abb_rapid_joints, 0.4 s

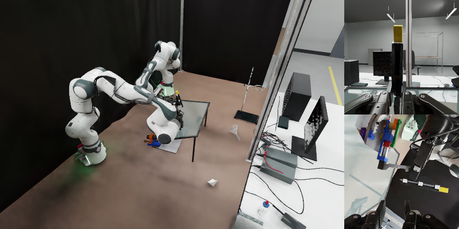R joints 13 12 1 -118 79 99 111, 492 -156 346, -21 95 -23, -51 9 86, 34. L joints -51 36 -33 -103 109 75 -132, 411 -35 339, 98 17 8, 17 -98 0, 16. Camera 954 -1103 1122, -39 70 -60, 88 48 0
T_ROB_R: MoveAbsJ [12.5,12.1,0.8,-117.8,79.4,98.9,111.0], vmax, fine, tool0;
T_ROB_R: g_MoveTo 34.3;
T_ROB_L: MoveAbsJ [-50.8,36.1,-33.1,-103.4,108.5,75.2,-132.4], vmax, fine, tool0;
T_ROB_L: g_MoveTo 16.4;

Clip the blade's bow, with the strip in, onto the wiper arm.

T_ROB_R: g_MoveTo 33.7;
T_ROB_L: MoveAbsJ [-51.1,37.5,-32.3,-103.0,110.3,74.6,-133.9], vmax, fine, tool0;
T_ROB_L: g_MoveTo 0.0;
